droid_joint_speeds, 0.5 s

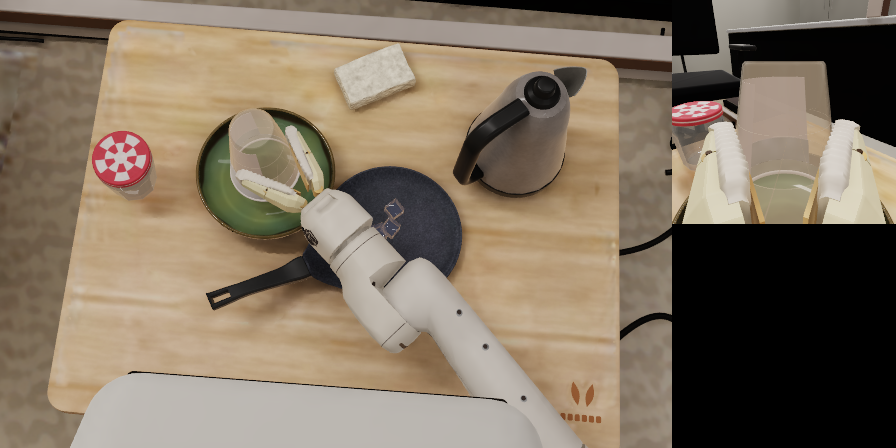R joints -44 98 95 92 63 -4 19, 598 97 129, 66 75 5, 75 -66 0, 72. Camera 147 -27 1333, 29 2 -96, 7 -100 0

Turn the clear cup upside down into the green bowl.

[0.03, 0.07, -0.08, -0.07, -0.04, 0.09, -0.04, 0.55]
